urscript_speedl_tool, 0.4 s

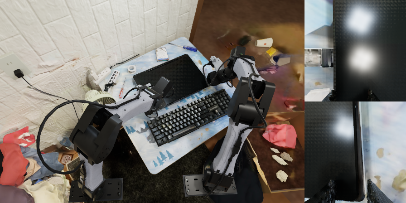R 298 777 530, -34 90 28, 89 21 41, 33. L 6 777 386, 1 93 36, 89 -18 43, 33. Camera 818, 0 88 47, 100 0 0

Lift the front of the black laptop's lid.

speedl(in_tool([0.013, -0.044, -0.043, 0.14, 0.08, 0.03]), a=5) # right
rq_move(168) # right
speedl(in_tool([0.032, 0.055, -0.048, -0.12, 0.08, 0.03]), a=5) # left
rq_move(169) # left
